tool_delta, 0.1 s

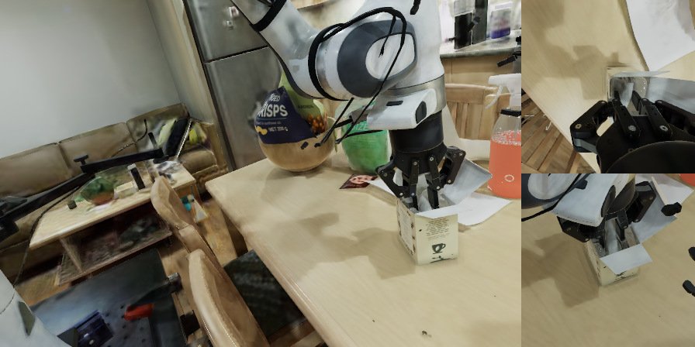R 214 315 457, 7 100 -1, 100 -7 0, 29. Camera 416, -9 39 92, 97 23 0

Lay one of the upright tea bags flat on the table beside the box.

R500503506500500500500
